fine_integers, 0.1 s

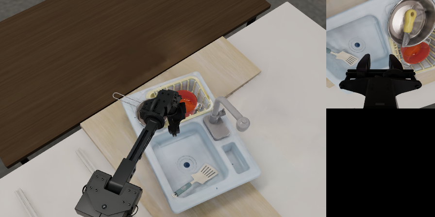R 298 162 167, 17 0 -98, 51 85 9, 39. Camera -8 -194 1026, 31 41 -86, 80 -60 0
29807,16196,16717,8083,28609,762,3911

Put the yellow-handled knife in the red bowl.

29568,19093,16680,9091,29307,698,3816
